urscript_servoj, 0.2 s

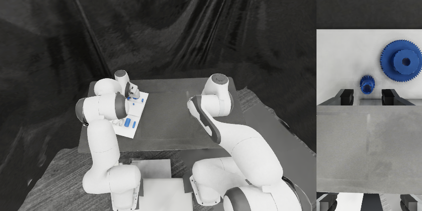R joints 1 -39 0 -158 1 120 46, 334 -243 316, 2 1 -100, -1 -100 -1, 78. L joints 3 38 -4 -111 4 149 60, 615 233 42, 0 0 -100, -33 -94 0, 34. Camera -95 38 1197, 47 -3 -88, -7 -100 -1
servoj([0.0128, -0.6742, 0.0029, -2.7512, 0.0173, 2.0932, 0.8015]) # right
rq_move(0) # right
servoj([0.0440, 0.6678, -0.0645, -1.9373, 0.0752, 2.5953, 1.0472]) # left
rq_move(144) # left

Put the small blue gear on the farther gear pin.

servoj([0.0399, 0.6938, -0.0611, -1.9127, 0.0777, 2.5969, 1.0421]) # left
rq_move(143) # left
